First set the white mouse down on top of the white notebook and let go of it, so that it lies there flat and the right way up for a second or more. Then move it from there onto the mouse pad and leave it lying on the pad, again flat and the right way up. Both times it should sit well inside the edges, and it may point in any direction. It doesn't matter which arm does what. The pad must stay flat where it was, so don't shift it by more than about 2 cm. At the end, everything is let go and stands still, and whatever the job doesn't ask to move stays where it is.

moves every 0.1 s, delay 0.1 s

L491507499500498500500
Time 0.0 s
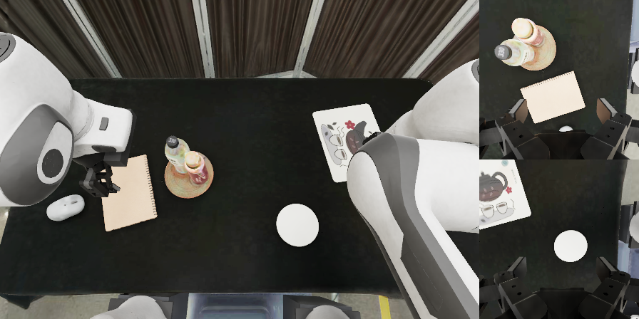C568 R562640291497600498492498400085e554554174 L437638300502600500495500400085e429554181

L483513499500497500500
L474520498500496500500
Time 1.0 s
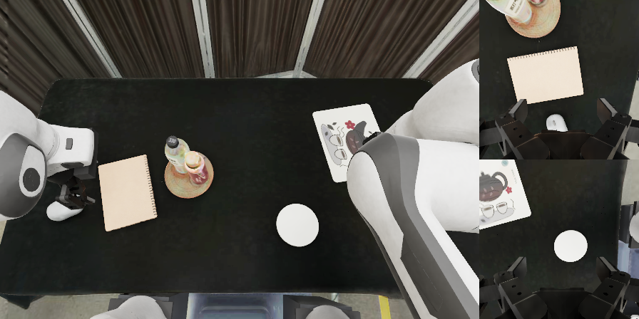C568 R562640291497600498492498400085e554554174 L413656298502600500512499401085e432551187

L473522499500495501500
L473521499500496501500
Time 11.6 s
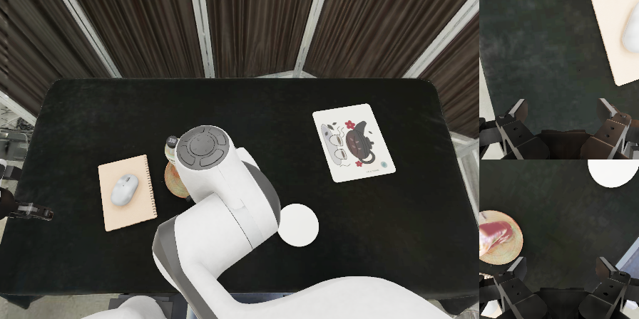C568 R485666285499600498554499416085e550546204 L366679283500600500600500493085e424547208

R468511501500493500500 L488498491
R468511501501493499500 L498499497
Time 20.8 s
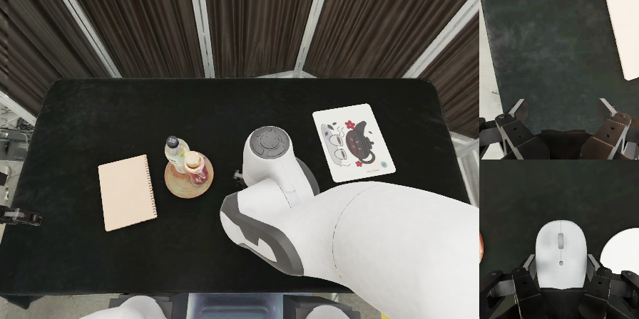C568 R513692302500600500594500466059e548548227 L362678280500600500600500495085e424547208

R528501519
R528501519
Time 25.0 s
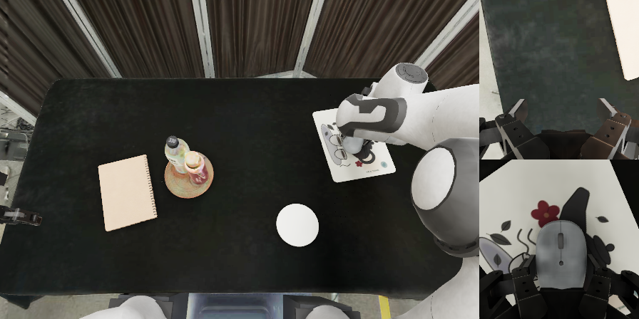C568 R594709351500600500594500466059e573570265 L362678280500600500600500495085e424547208

R500496500500500500527
R499497499499500500520
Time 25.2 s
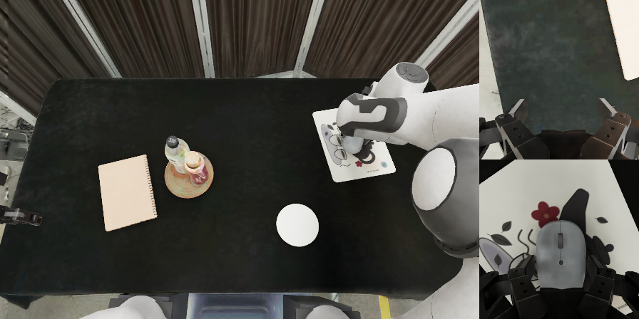C568 R594709351500600500594500466065e573570265 L362678280500600500600500495085e424547208

R499492499499500500512
R499486500
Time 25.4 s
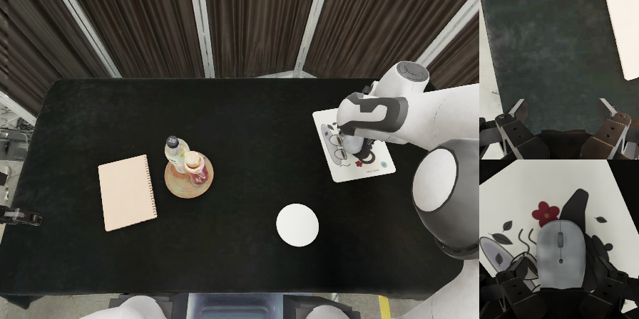C568 R594708351500600500594500466084e573569264 L362678280500600500600500495085e424547208

R500475500
R499471498
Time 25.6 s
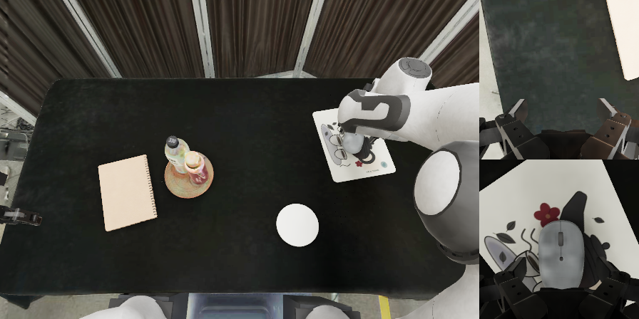C568 R594704351500600500594500466085e573568263 L362678280500600500600500495085e424547208

R499469498
R499470498
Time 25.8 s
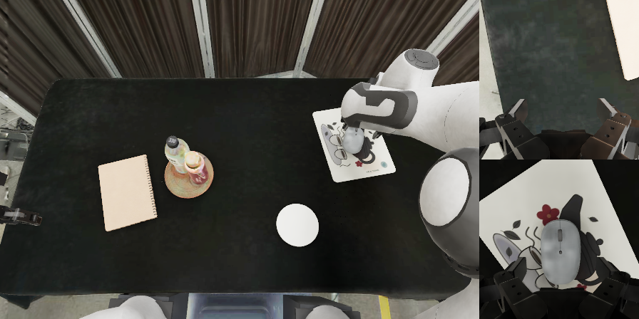C568 R594700351501600500594499466085e572566261 L362678280500600500600500495085e424547208

R499475499
R499481498
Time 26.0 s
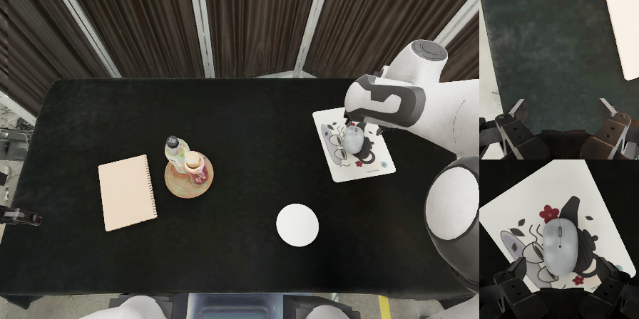C568 R594692351501600500594499466085e571562257 L362678280500600500600500495085e424547208

R498491499
R498498499
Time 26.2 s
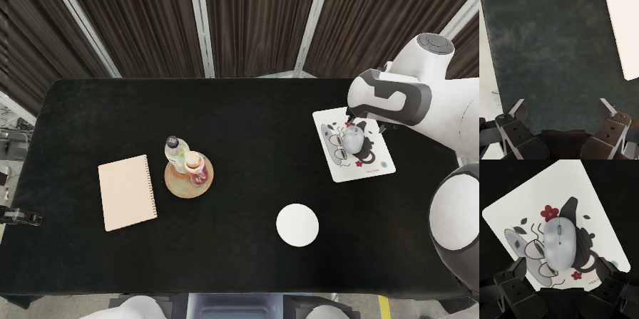C568 R594688351501600500594499466085e570561255 L362678280500600500600500495085e424547208

R499502500
R499502500
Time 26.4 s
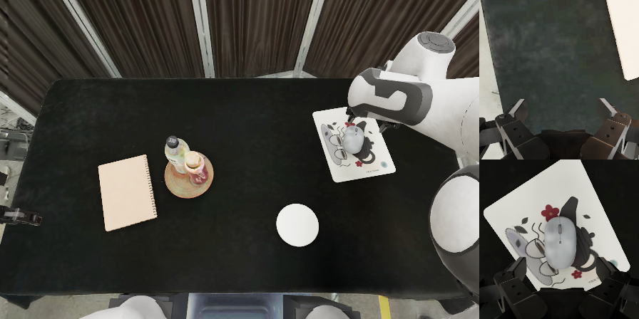C568 R594688351501600500594499466085e570561255 L362678280500600500600500495085e424547208

hold
hold
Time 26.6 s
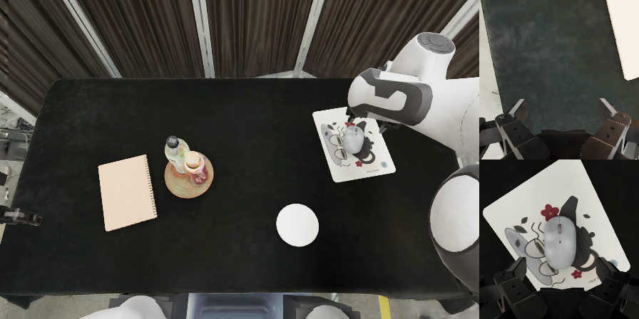C568 R594688351501600499594499466085e570561255 L362678280500600500600500495085e424547208

hold
hold
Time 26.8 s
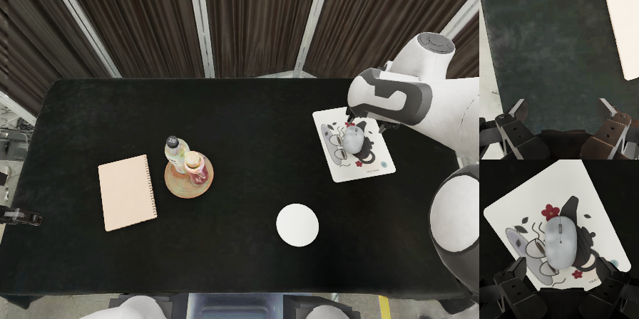C568 R594688351500600500594500466085e570561255 L362678280500600500600500495085e424547208

hold
hold
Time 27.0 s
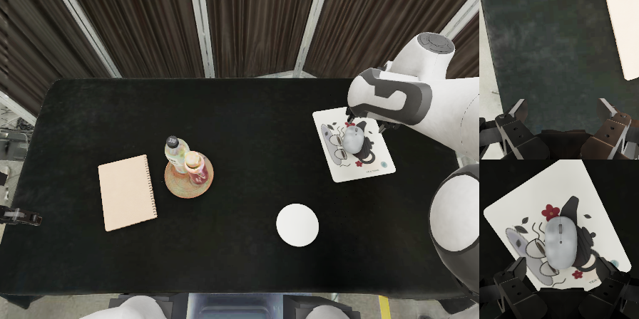C568 R594688351500600500594500466085e570561255 L362678280500600500600500495085e424547208

hold
hold
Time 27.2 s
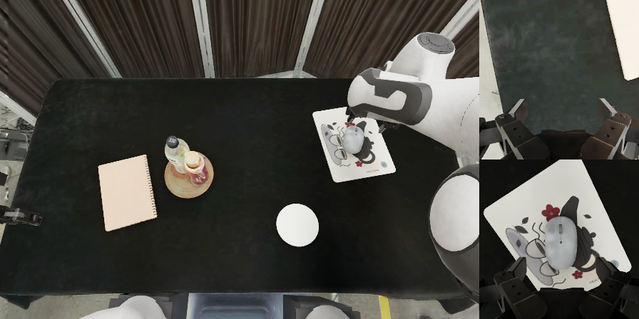C568 R594688351500600500594500466085e570561255 L362678280500600500600500495085e424547208

hold
hold
